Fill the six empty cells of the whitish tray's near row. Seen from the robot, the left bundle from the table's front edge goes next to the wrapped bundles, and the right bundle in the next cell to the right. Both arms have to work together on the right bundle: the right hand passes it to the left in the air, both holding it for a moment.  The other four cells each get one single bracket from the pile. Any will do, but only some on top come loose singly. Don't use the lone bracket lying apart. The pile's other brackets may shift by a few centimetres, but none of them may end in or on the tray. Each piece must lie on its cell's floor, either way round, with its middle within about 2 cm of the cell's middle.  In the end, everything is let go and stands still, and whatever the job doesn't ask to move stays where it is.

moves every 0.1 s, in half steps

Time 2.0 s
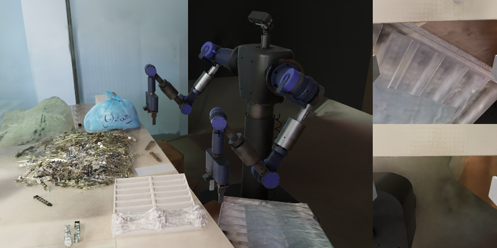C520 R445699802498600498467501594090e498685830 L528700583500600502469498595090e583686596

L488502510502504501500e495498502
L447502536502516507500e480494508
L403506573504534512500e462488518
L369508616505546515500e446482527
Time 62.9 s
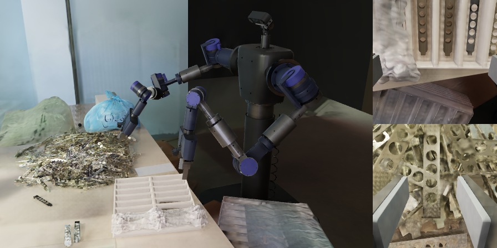C520 R403704738446584510486479597037e463655813 L494680592486599497483500599085e559669588

R499520502
R499520502e524530494
R499518504e528534493
R503520503
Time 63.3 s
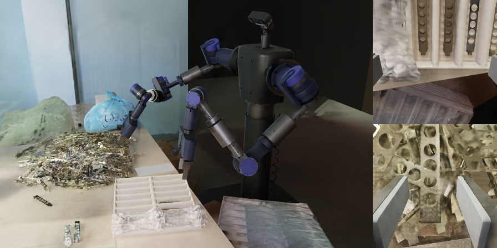C520 R403708739447584510487480597037e466659813 L494680592486599497483500599085e559669588

R501516503
R499514502
R499512502e516518497
R501510503e519522494
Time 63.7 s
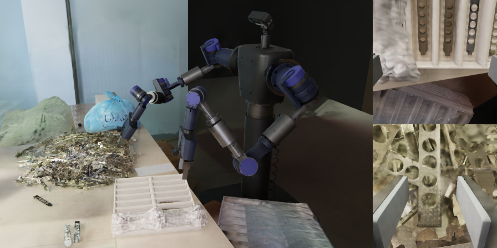C520 R402710739447584511487480597037e468661813 L494680592486599497483500599085e559669588

R504508501500500500477
R500504500500500500477
R500500500500500500492
hold
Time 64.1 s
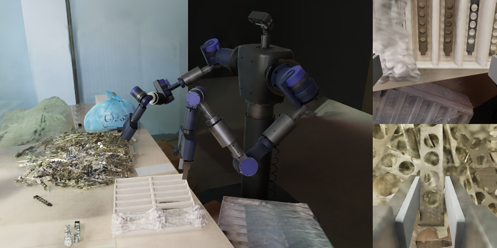C520 R403711739447584510487480597019e469663813 L494680592486599497483500599085e559669588

hold
hold
R500490500500500500506
R500480500
R500468500
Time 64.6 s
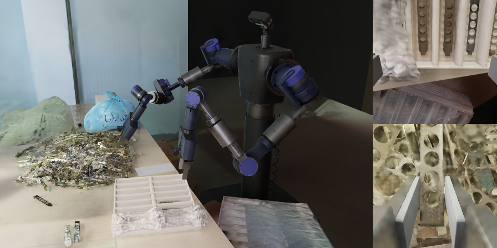C520 R403709739447584510486480597019e469662812 L494680592486599497483500599085e559669588

R498456499
R516446480495500496500e504496472
R533438461493502491500e508496454
R526462469494502494500
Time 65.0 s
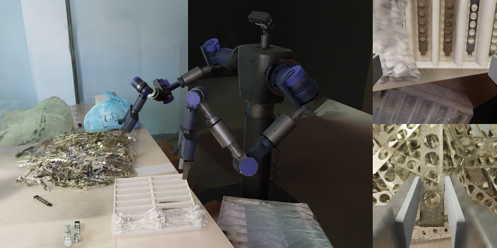C520 R407698735450586508486483598019e469661807 L494680592486599497483500599085e559669588

R508492490
hold
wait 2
R514504473497498497500e501496485
R554518403490496488500e507486445
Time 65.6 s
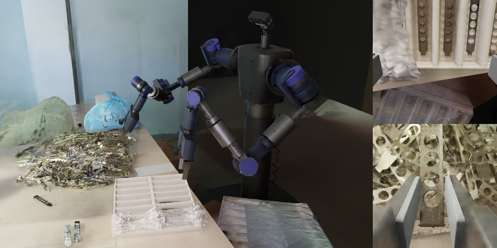C520 R410699730453588506486486598019e469659802 L494680592486599497483500599085e559669588

R608528320482494479500e517472394
R663524261478492473500e534454355
R701516252479494471500e549440341
R719500267480500472500e565428343
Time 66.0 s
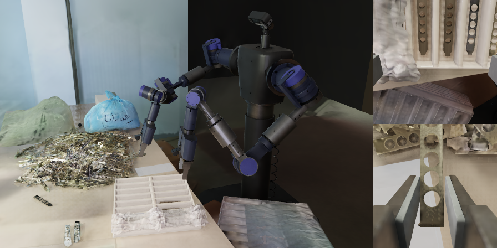C520 R446704682472596490483505598019e478650774 L494680592486599497483500599085e559669588

R717490300484504475500e578424356
R690486346490508481500e577428381
R650488393493510485500e547424417
R592492440495506492500e493426461
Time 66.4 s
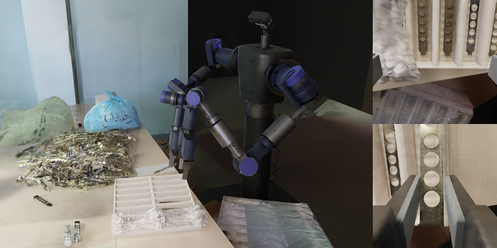C520 R480702653484597484490514598019e500643750 L494680592486599497483500599085e559669588

R539496476e450432490
R506498494e428436506
R500500500e422438510
Re420438509
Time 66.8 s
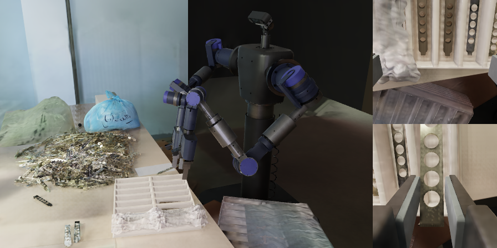C520 R484701650484597484491515598019e503643748 L494680592486599497483500599085e559669588

Re420438509
Re423436508
Re423436508
R499506497
R495514496501498498500
R495516496
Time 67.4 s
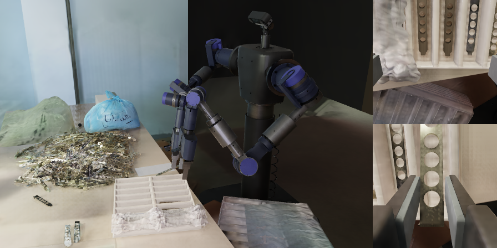C520 R483703650485598484491515598019e503643748 L494680592486599497483500599085e559669588

R496514494
R497514497
R497514497501500498500
R499520497e515502495
